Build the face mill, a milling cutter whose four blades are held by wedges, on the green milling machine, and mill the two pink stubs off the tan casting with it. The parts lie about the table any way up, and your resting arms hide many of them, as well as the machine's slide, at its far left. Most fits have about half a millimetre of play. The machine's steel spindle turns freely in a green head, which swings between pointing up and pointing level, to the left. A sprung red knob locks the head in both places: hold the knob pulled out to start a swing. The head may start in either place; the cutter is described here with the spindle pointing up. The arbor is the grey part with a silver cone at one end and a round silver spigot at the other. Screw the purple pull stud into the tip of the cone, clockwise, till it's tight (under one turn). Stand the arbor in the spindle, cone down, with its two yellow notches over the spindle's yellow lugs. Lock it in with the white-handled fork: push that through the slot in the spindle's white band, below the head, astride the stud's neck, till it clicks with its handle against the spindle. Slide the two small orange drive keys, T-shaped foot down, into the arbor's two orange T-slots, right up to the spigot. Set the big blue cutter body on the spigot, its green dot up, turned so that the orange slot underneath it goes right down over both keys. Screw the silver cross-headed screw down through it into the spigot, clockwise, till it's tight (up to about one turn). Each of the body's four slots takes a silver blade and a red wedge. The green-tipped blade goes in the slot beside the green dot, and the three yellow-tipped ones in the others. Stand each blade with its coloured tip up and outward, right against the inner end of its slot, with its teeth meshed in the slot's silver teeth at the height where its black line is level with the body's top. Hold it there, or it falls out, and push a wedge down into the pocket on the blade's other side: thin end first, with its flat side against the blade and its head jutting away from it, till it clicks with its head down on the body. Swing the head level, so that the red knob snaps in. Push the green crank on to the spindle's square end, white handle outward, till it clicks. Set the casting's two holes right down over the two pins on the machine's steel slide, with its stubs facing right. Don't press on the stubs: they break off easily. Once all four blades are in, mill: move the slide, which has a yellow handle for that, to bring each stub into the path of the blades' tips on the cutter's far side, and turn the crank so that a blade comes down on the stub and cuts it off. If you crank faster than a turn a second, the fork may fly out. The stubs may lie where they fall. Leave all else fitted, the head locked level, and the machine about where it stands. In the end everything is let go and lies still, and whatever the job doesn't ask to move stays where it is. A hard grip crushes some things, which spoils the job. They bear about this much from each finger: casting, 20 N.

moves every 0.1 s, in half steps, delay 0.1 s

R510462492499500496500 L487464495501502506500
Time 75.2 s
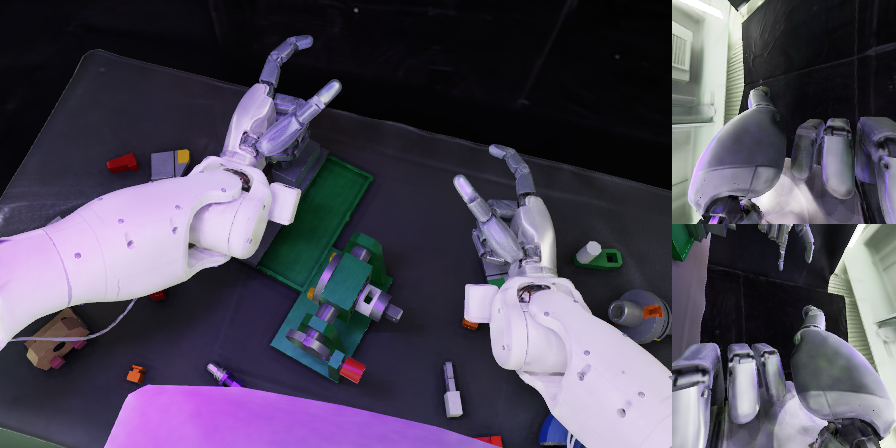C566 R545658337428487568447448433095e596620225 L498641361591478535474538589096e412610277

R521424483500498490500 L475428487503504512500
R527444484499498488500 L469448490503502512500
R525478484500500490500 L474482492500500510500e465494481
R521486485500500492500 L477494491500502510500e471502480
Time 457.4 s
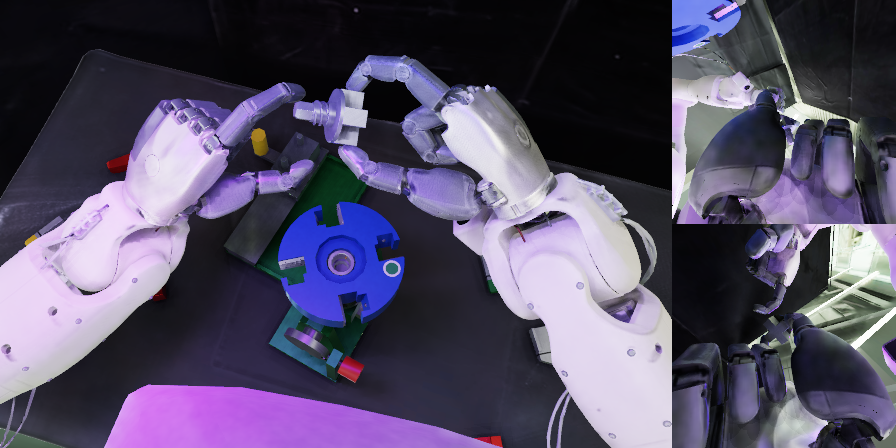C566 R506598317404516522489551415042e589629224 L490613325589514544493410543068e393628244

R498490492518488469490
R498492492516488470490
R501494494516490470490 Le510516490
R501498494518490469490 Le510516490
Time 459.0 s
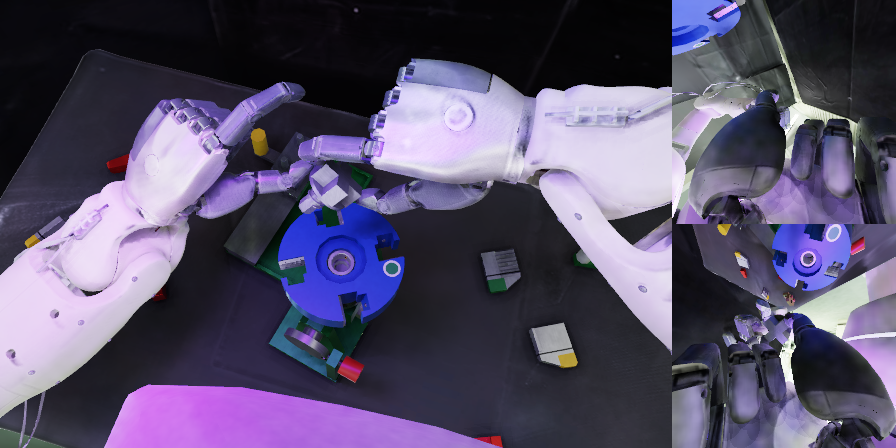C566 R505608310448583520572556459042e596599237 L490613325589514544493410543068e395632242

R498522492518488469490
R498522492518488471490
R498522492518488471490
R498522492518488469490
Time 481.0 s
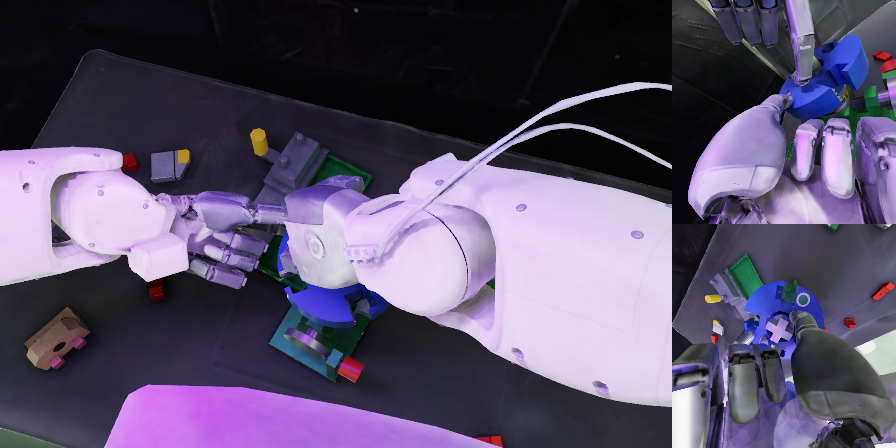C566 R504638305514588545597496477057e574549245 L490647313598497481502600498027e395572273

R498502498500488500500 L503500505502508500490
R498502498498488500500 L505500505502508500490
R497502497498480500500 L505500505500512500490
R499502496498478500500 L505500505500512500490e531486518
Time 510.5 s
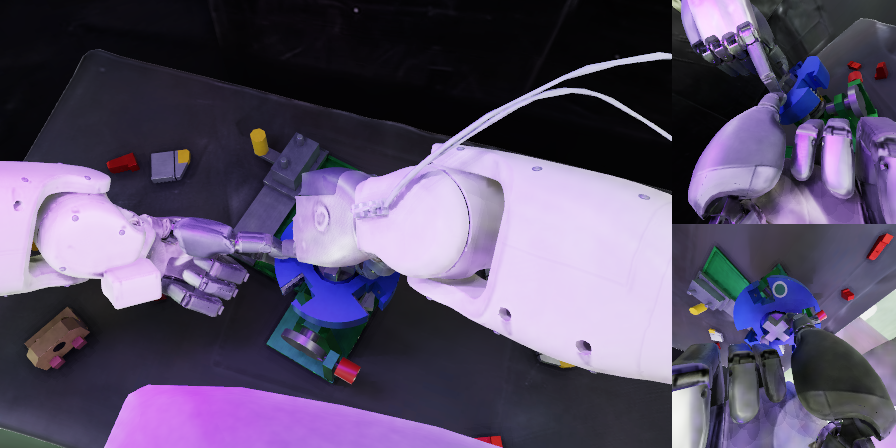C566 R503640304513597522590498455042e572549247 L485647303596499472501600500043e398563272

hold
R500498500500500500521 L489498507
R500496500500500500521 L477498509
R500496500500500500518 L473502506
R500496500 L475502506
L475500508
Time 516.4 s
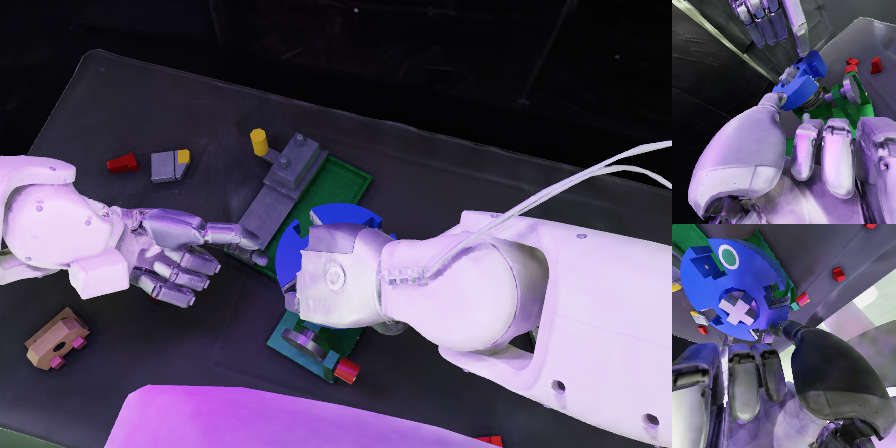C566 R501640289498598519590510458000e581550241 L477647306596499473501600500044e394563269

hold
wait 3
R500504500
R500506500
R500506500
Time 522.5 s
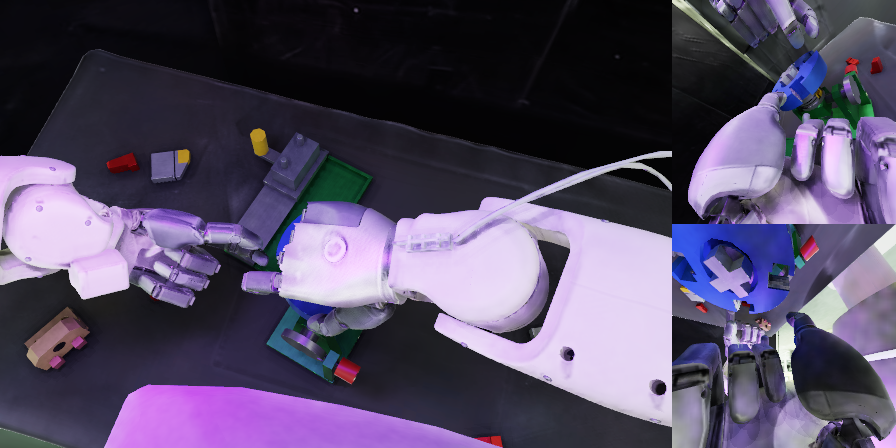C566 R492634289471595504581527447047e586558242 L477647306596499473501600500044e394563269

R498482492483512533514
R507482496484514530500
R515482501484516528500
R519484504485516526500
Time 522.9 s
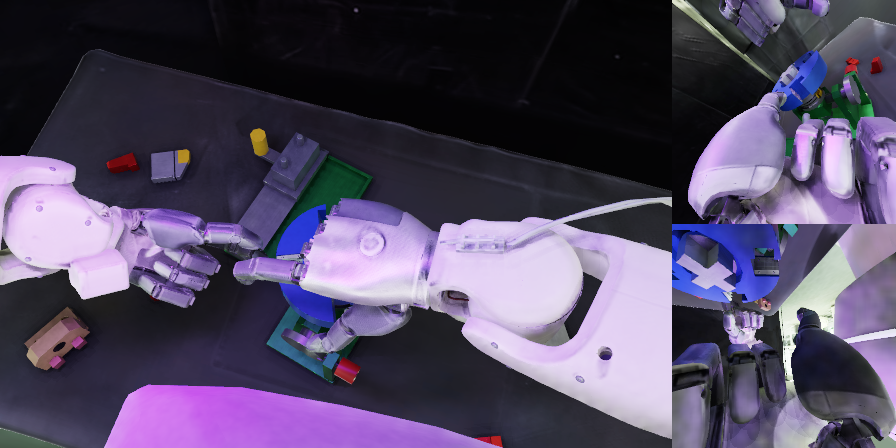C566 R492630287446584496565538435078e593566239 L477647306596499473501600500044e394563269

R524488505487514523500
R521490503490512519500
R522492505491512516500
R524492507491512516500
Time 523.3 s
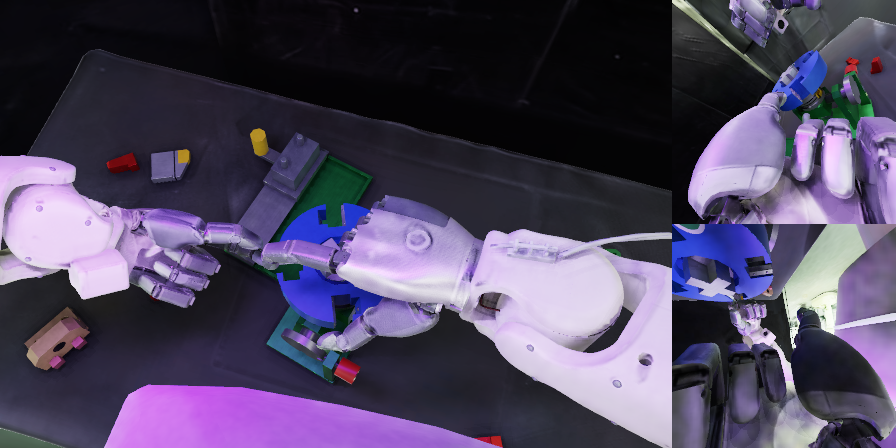C566 R496627288433574494552541425078e599571234 L477647306596499473501600500044e394563269

R526492506491512516500
R519494504492508512500
R519496504494508510500
R524498505492510512500
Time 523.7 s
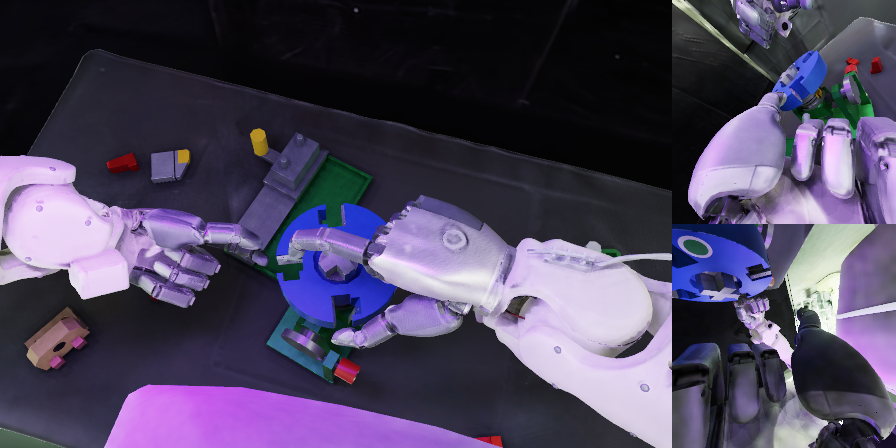C566 R501626289426567495542541419078e603575230 L477647306596499473501600500044e394563269

R528498504493512514500e519526473
R528496504493512514500e520526471
R517498502495508507500
R517500502497506505500
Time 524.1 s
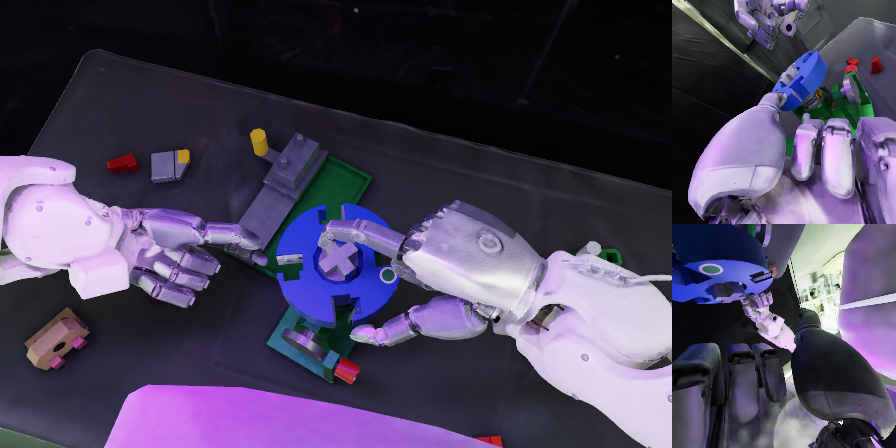C566 R506625290420559498531540414078e606579225 L477647306596499473501600500044e394563269

R524498505495508507500
R528500504494510510500
R527500502494510510500
R527500502494510510500
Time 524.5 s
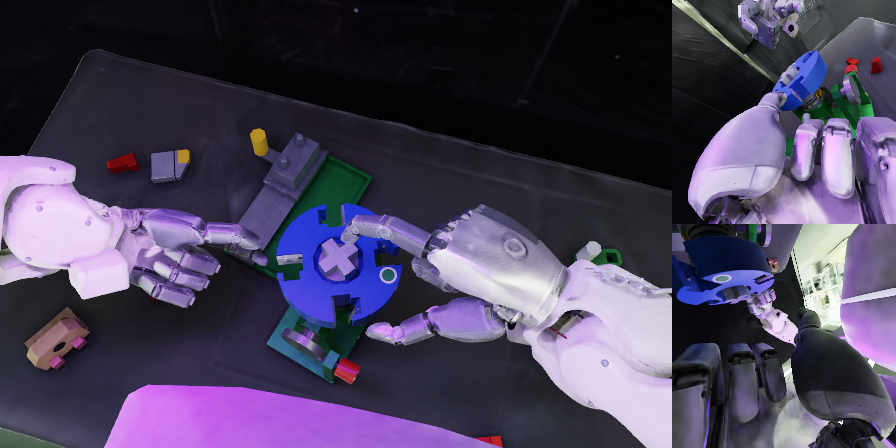C566 R511625291417556501525538411078e608580221 L477647306596499473501600500044e394563269

R519500502497508507500
R519502502497506505500
R525502503495508505500
R527502502495510505500
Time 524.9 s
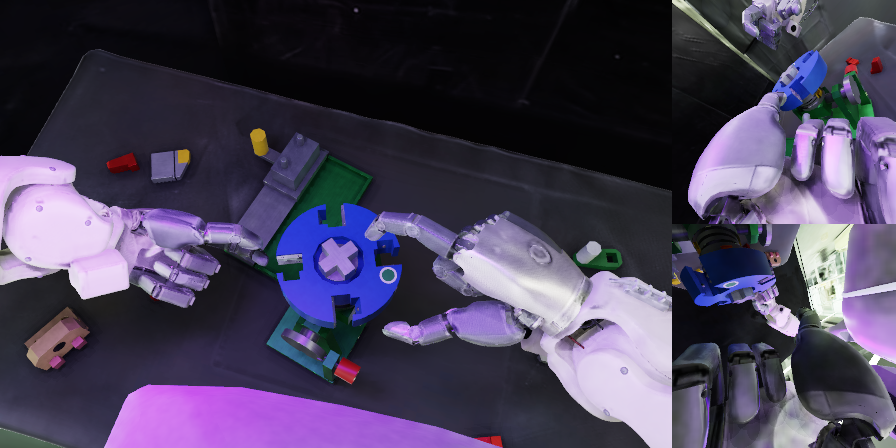C566 R516625291414551504517536408078e610582217 L477647306596499473501600500044e394563269

R527502502495510505500
R529502502495510507500e510518471
R529502502495510507500e508520472
R518504500497506505500
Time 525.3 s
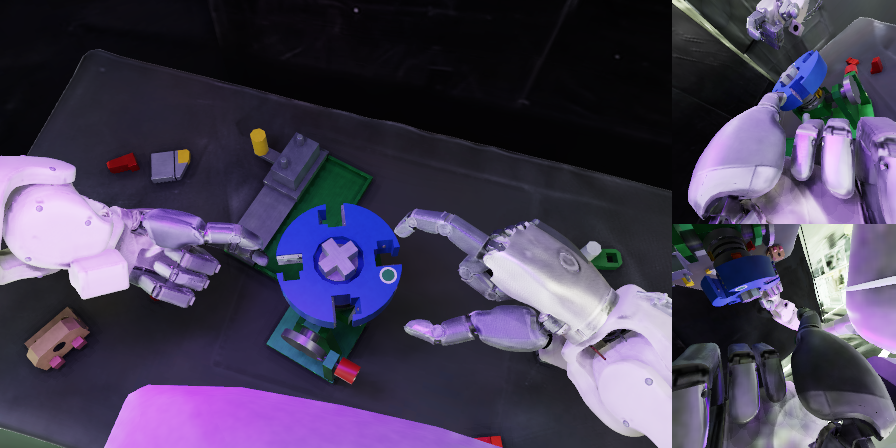C566 R522626292412547509508533406078e612584211 L477647306596499473501600500044e394563269

R516502500497506503500
R525502501497508503500
R529502500495508505500
R529502500495508505500
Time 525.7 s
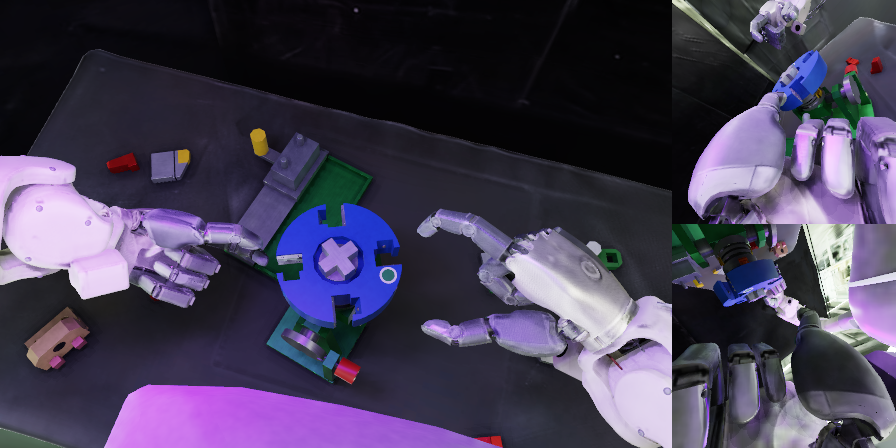C566 R527626292411545512502531405078e613586207 L477647306596499473501600500044e394563269

R529504500497510505500
R527504500497510505500
R527504500495508505500
R516502498497504503500
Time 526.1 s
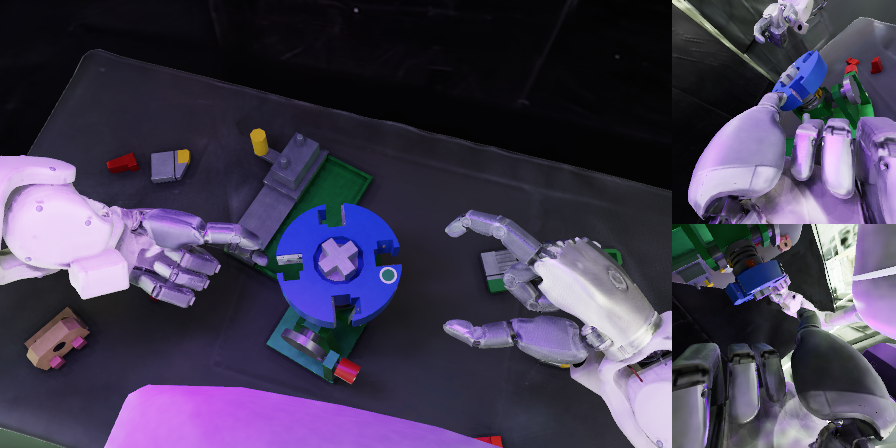C566 R533627292411542517495528404078e614587203 L477647306596499473501600500044e394563269

R518502498498506500500
R524504497496508501500
R528506496494508501500
R528504498497508503500
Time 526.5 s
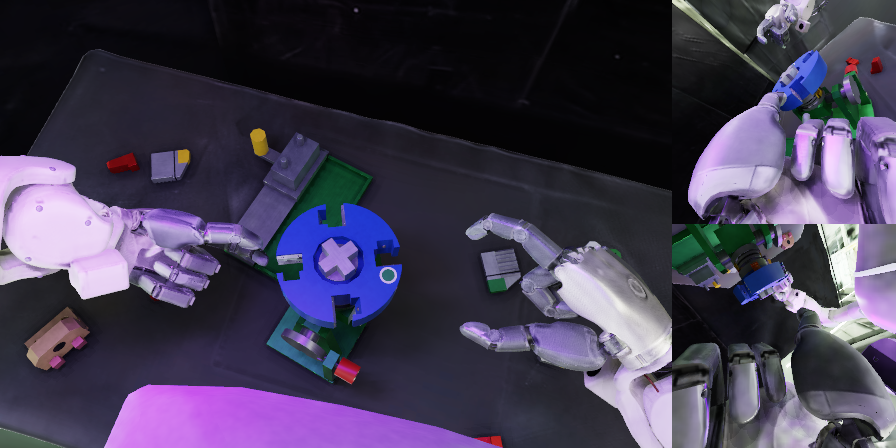C566 R537628291411541520490525404078e614587199 L477647306596499473501600500044e394563269

R528504498497508503500
R528506496496508501500
R526504496496508501500
R524504499497508503500
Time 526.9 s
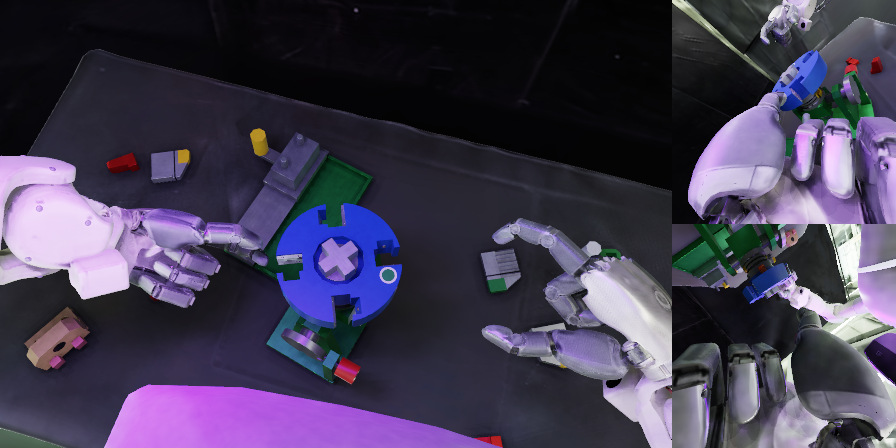C566 R543629290412541524484522404078e614588194 L477647306596499473501600500044e394563269

R516502498497506503500
R514506497496504499500
R516508497496504499500
R516508497496504499500
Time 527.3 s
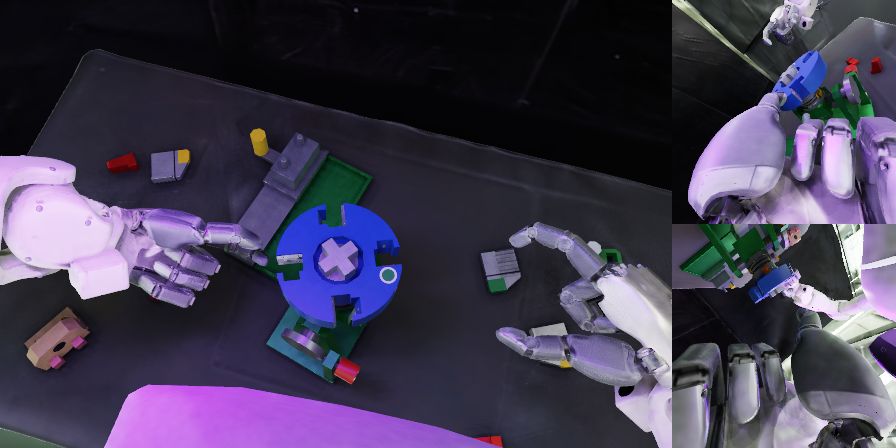C566 R547630290413541526480519404078e614588190 L477647306596499473501600500044e394563269

R513508495496504499500
R511508495498504498500
R512506497498504498500
R512506497496504501500
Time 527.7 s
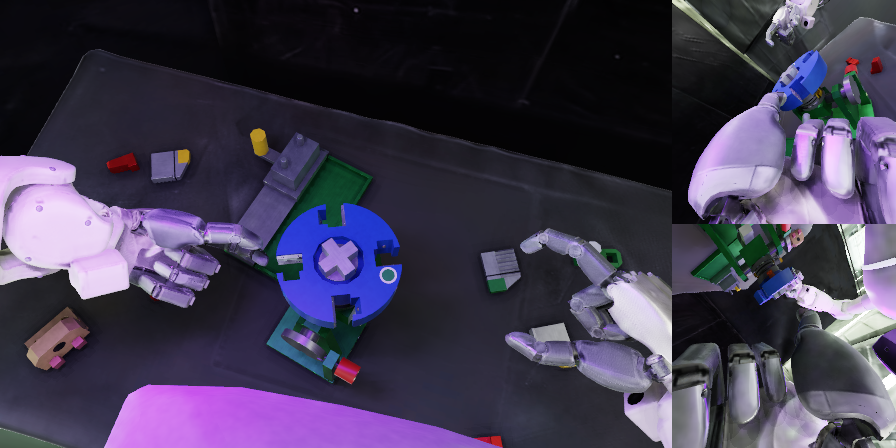C566 R549631289414542527478517404078e614588188 L477647306596499473501600500044e394563269

R510506498
R508504498498502498500
R507504496
R508504498498502500500
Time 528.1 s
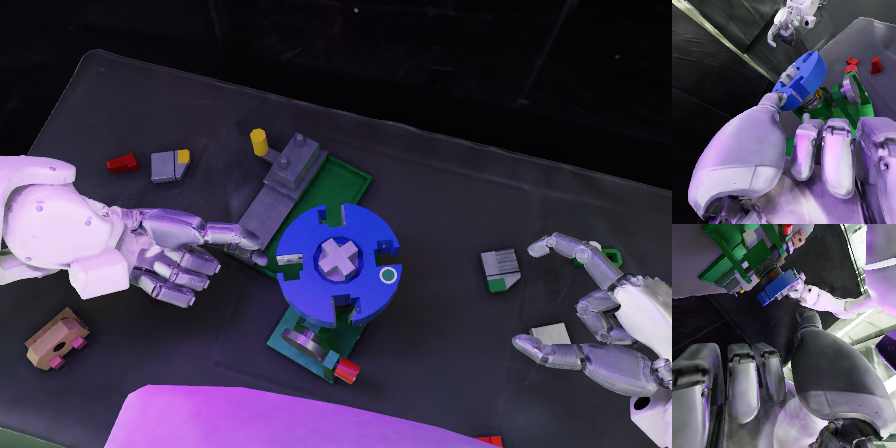C566 R551633288414543528476515404078e614588186 L477647306596499473501600500044e394563269

R506504499
R506504499498502498500
R505504497
R506502499498502500500
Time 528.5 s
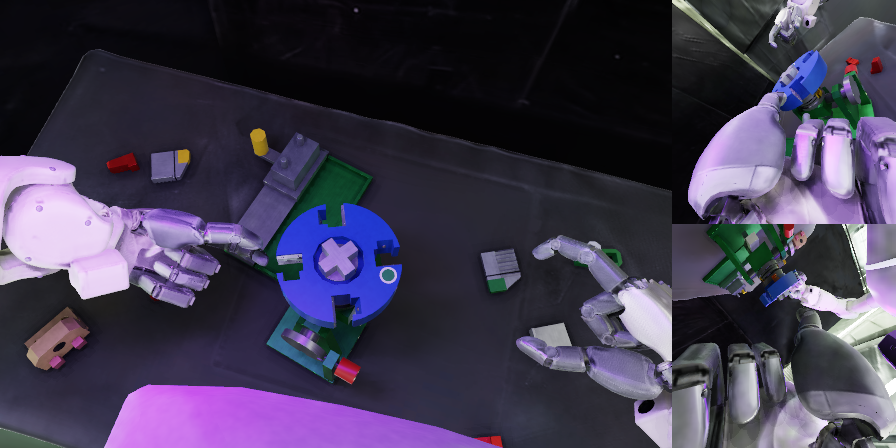C566 R553633288415544529475513404078e614589185 L477647306596499473501600500044e394563269

R506502499
R506504499498502500500
R505504497
R508504498498502498500
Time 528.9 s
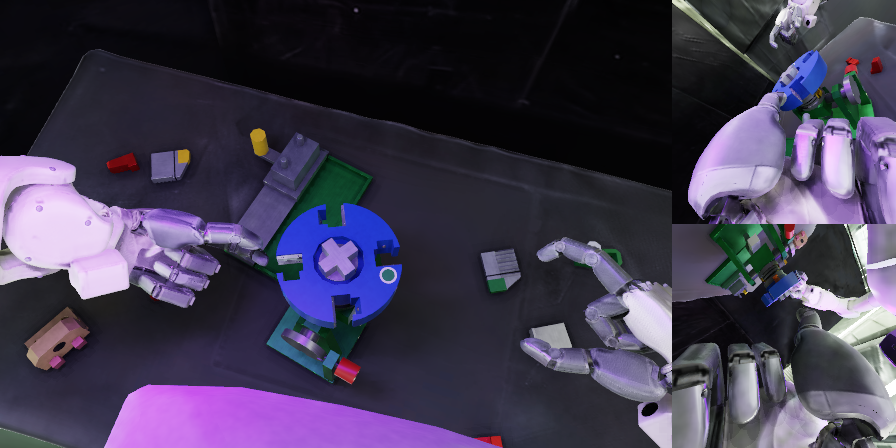C566 R554634287415544529474512404078e614589184 L477647306596499473501600500044e394563269

R506504499
R504502499500502500500
hold
hold
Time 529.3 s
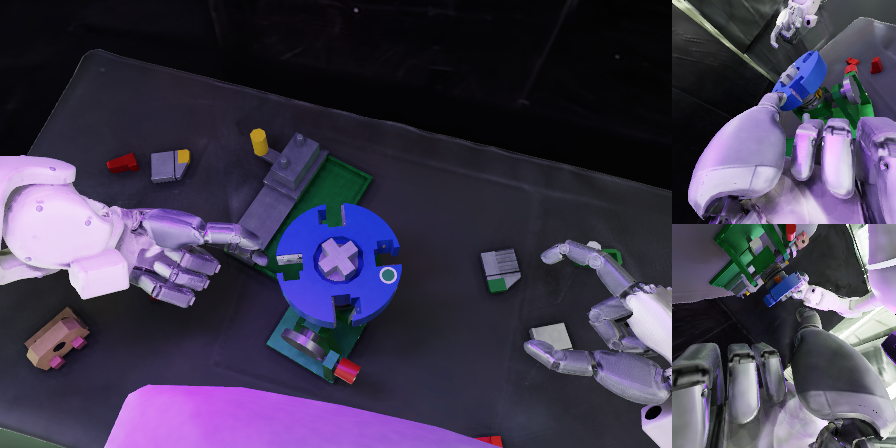C566 R555635287416545530473511405078e614589183 L477647306596499473501600500044e394563269

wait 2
R505510495495502497500
R510520492491504496500
R510522490491504496500
R510524490490502494500
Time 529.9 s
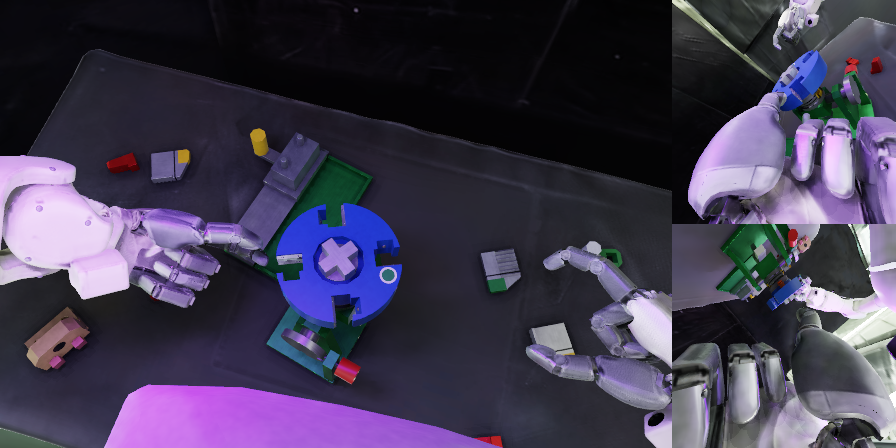C566 R556637286417548529471508405078e614589182 L477647306596499473501600500044e394563269

R510524490488502494500
R510524490489502496500
R508520492493502495500
R504522491492500494500
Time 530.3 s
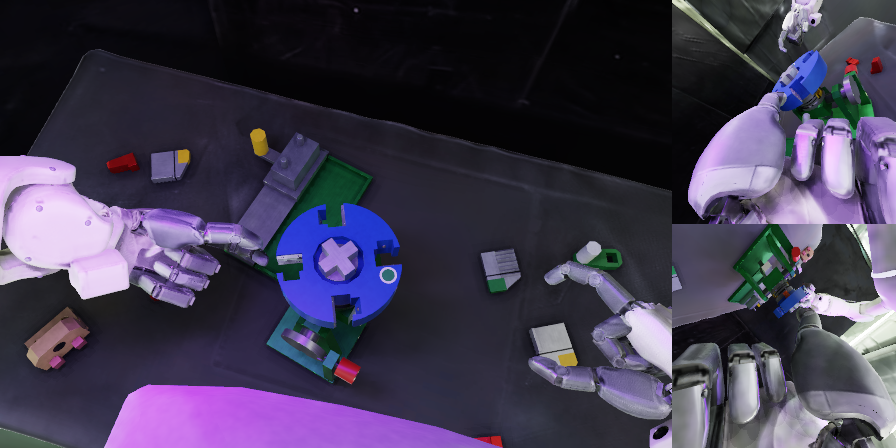C566 R558642284419552527470503405078e613589180 L477647306596499473501600500044e394563269

R498526490490498494500
R496526491492500494500
R496526493492500494500
R496526493490498494500
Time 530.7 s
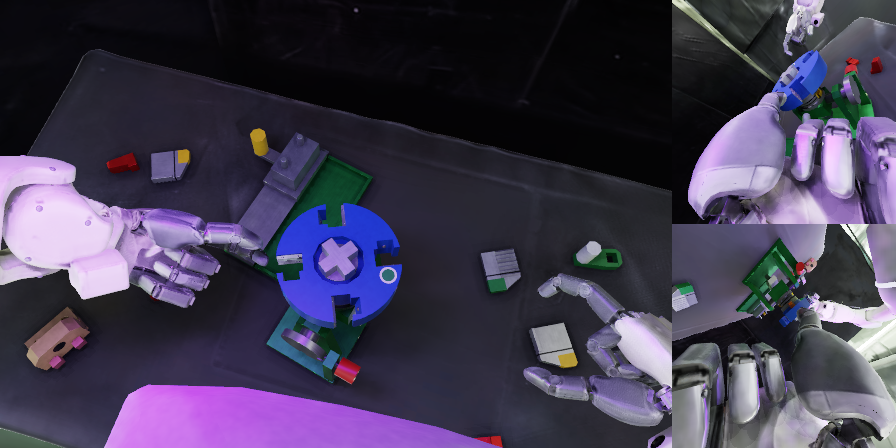C566 R558648282422558523470498405078e613589181 L477647306596499473501600500044e394563269

R498526490490498492500
R498524492492498494500
R492522494494496493500
R488524492494494493500
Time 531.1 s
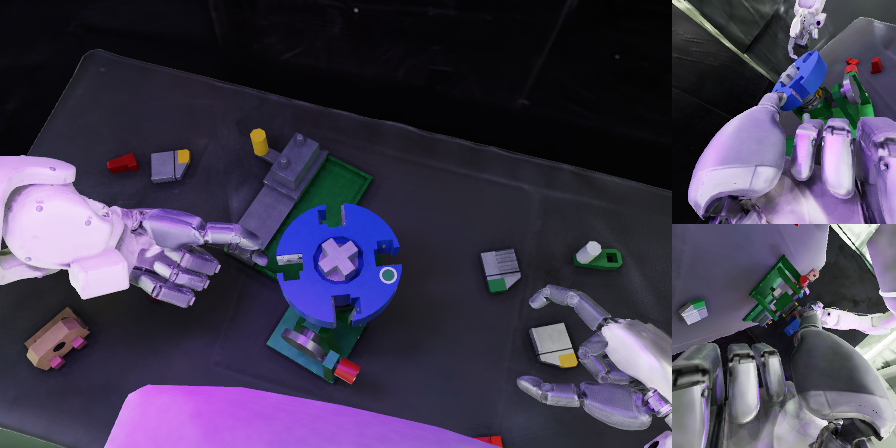C566 R557653280425563519471494404078e614589182 L477647306596499473501600500044e394563269

R486524493494494493500
R487524495494496491500
R486524493494494491500
R486524493494494493500
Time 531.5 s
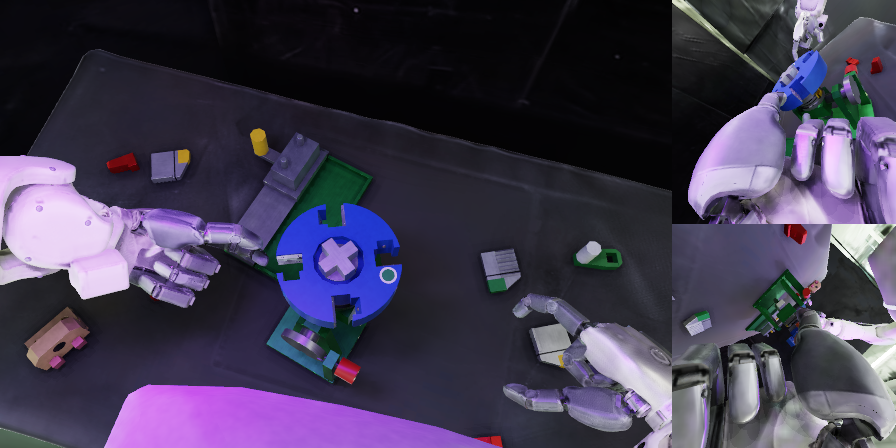C566 R554658279428568513474491404078e614589186 L477647306596499473501600500044e394563269

R488520494494496493500
R489520496496494491500
R487524495495492489500
R487526495495492489500
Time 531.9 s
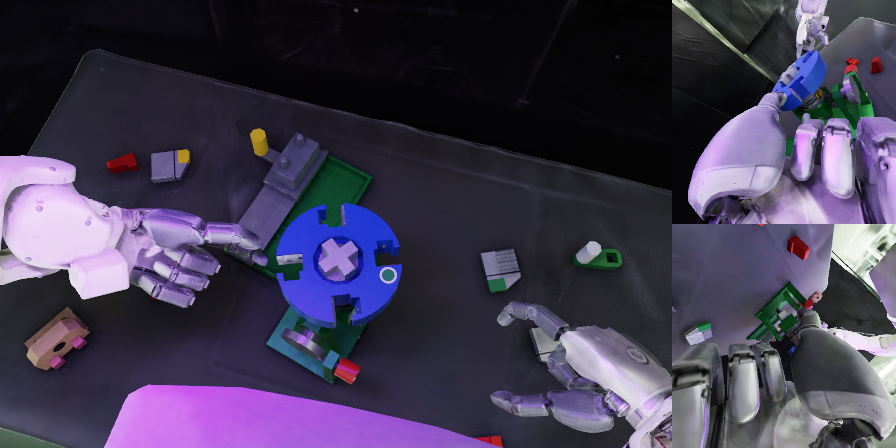C566 R552663278432573507478489403078e614589190 L477647306596499473501600500044e394563269

R487524495495492489500
R487524495495492487500
R493514495496496493500
R493514497496494493500
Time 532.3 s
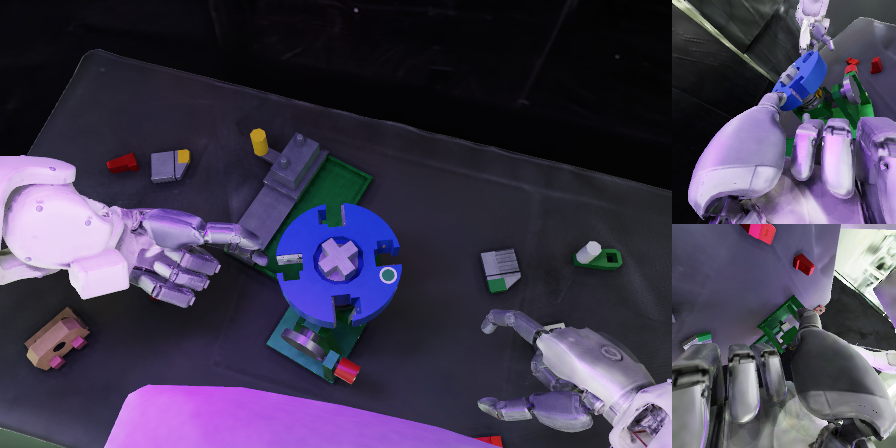C566 R549668277439579501482488402078e614589195 L477647306596499473501600500044e394563269

R491522496497490484500
R489526496496488482500
R491522496497490486500
R495524497498490482500e498508519
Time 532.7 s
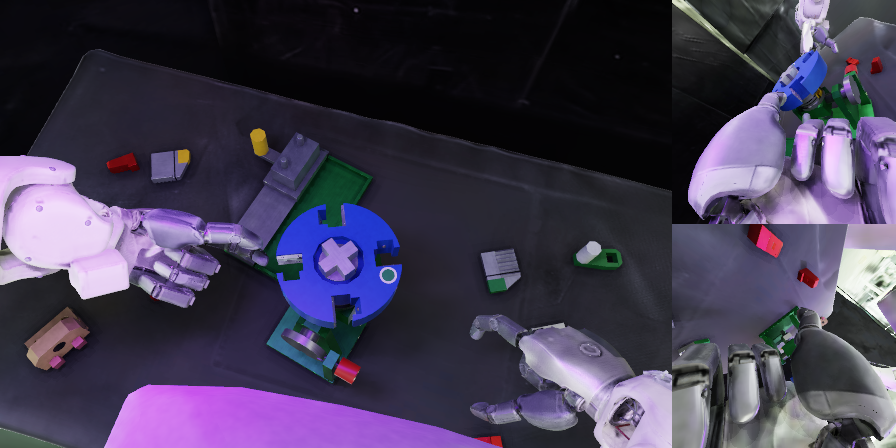C566 R547672276447585495488487402078e614589200 L477647306596499473501600500044e394563269

R498526498499488476500e495506526
R498522498497490478500
R502520502499488476500
R509524502502486471500
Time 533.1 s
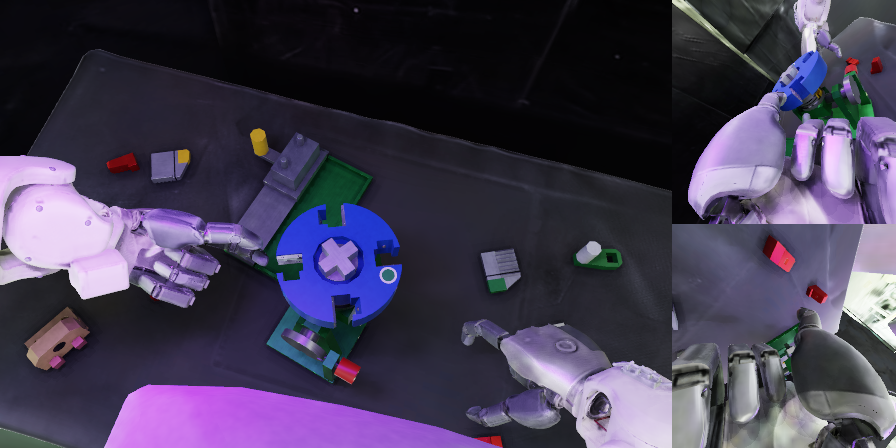C566 R547677276463592490494487401078e613589205 L477647306596499473501600500044e394563269

R507516503502490481500
R512510506501490479500
R518514508502488471500
R512510506502492481500
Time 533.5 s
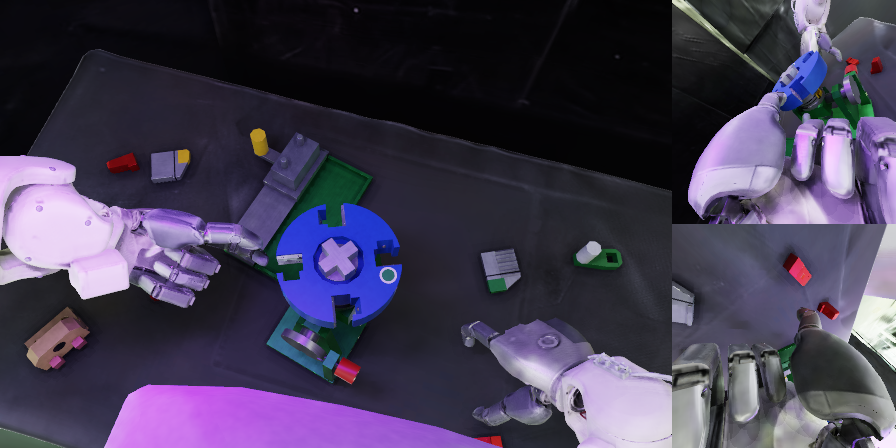C566 R550681277481598489500489401078e612588210 L477647306596499473501600500044e394563269

R515506505502494483500
R523506509505490474500
R519504510503492477500
R518500508504494481500
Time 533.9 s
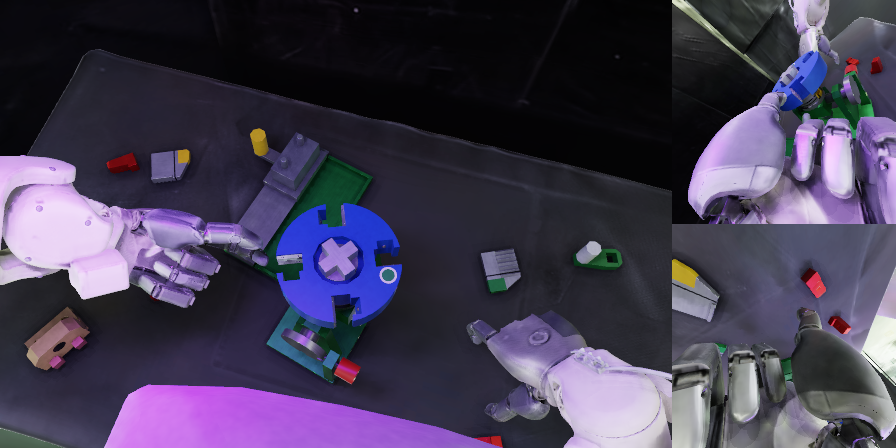C566 R553683278498600491505491401078e611587214 L477647306596499473501600500044e394563269

R523498511506492480500e498502502
R525498511505492478500
R518500506503496485500
R516496509503496487500
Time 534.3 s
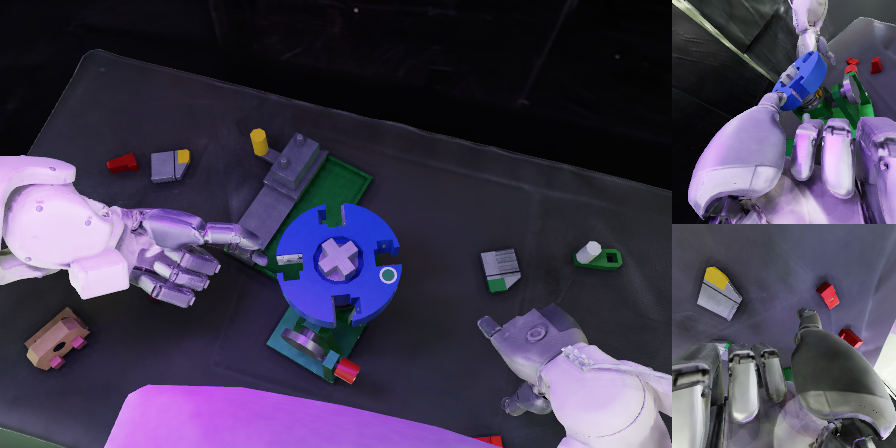C566 R558683280512599494508493401078e611587216 L477647306596499473501600500044e394563269

R523494511504496483500
R523494511504494483500
R521496512504494483500
R521496512505496485500
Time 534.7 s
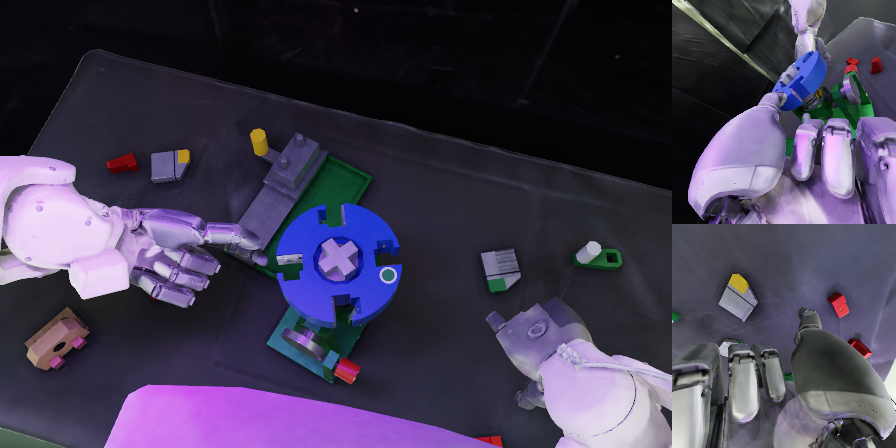C566 R562682282525597498511495401078e610586217 L477647306596499473501600500044e394563269

R521494510505496485500e503510495
R521494510503496485500e503512493
R518498508502496489500
R516498507504496489500
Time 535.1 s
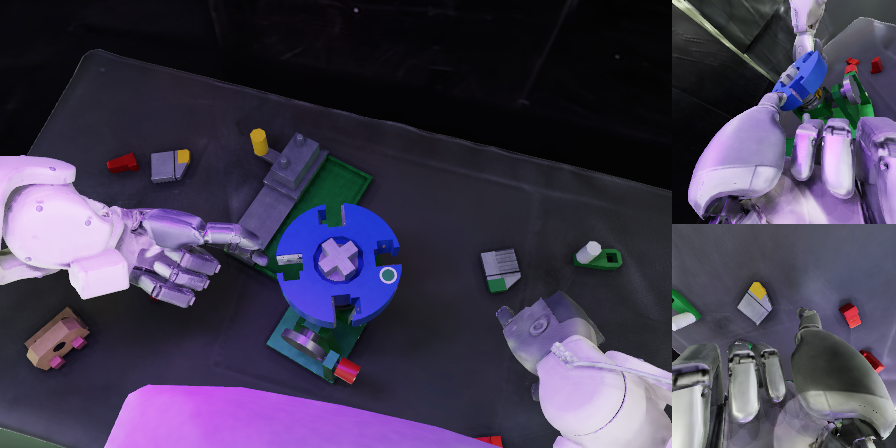C566 R567681284536593502514496401078e610587217 L477647306596499473501600500044e394563269

R511498504502498491500
R509500504501498494500
R512504506503498493500
R512504506e502516491
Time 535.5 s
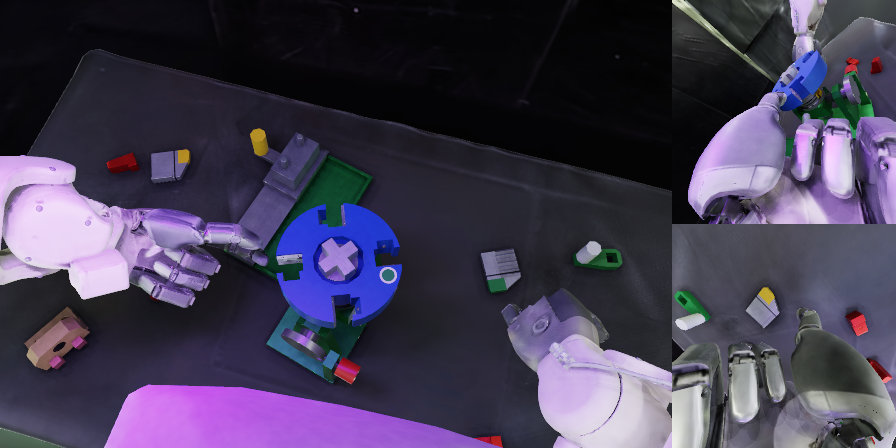C566 R569681285541591504516497401078e610587218 L477647306596499473501600500044e394563269

R509504504501500496500e504518489
R510506500
R509504502501498496500
R507502503
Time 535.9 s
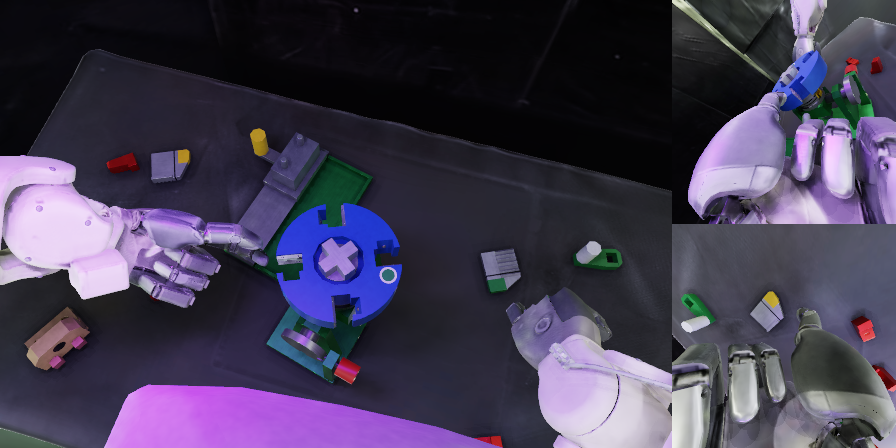C566 R571682286544590505516498401078e610589217 L477647306596499473501600500044e394563269

R505502503
R507504503502500498500
R507504503e503514493
R505502503501498496500e502516491
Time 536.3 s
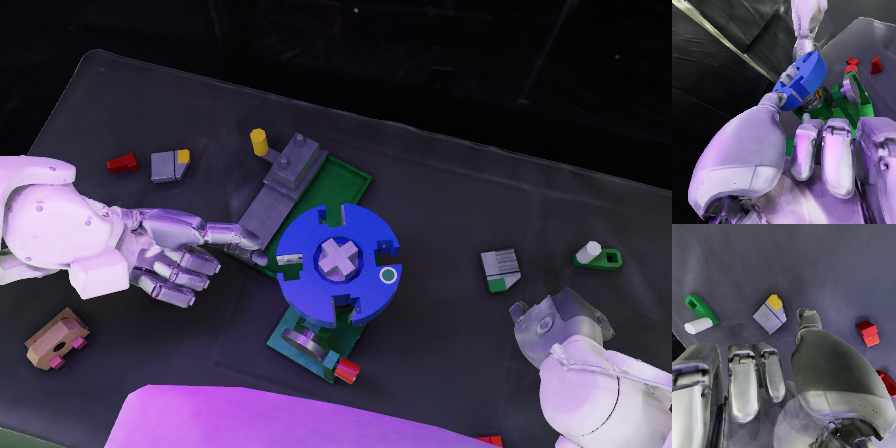C566 R573682287546589506517498401078e610589217 L477647306596499473501600500044e394563269

R506504501
R506504501
R507502503502500498500
R507502503
